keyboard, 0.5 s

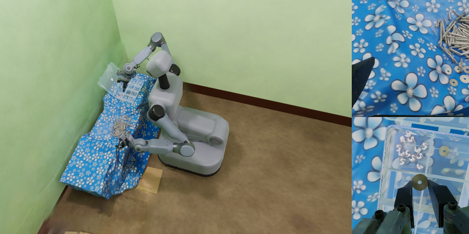R -493 1705 1525, -30 95 1, 5 1 100, 19. L -469 1719 980, -70 57 43, 54 3 84, 101. Camera 1839, 0 81 58, 100 0 0

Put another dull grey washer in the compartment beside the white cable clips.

R> a14 f25 w40 e3 j2 x4
